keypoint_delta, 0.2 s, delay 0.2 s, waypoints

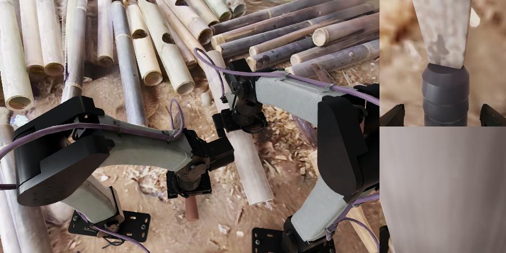R 141 643 386, -4 99 12, 97 1 24, 90. L 1 687 217, -1 100 0, 99 1 12, 59. Camera 705, 1 85 53, 100 -1 0

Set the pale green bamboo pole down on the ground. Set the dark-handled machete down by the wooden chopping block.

R501502500502500496502500496 L501500500498500500506500500
